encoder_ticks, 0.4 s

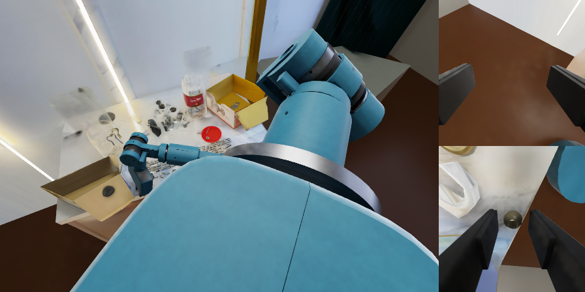R joints 122 -99 69 66 14 -86 -38, 487 -231 17, 14 26 -96, -88 47 0, 30. L joints -79 -88 105 -102 18 45 -21, 528 426 45, 74 2 -67, 0 -100 -3, 72. Torso joints 343. Base. Head -63 54. Camera 27 -56 841, 26 -52 -81, -89 -45 0
3436,922,2831,2800,2213,1073,1616,30,1147,1045,3244,889,2255,2564,1805,72,343,0,0,2048,1331,2666

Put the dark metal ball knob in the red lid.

3436,922,2831,2800,2213,1073,1620,10,1147,1045,3244,889,2255,2564,1805,72,343,0,0,2048,1332,2666
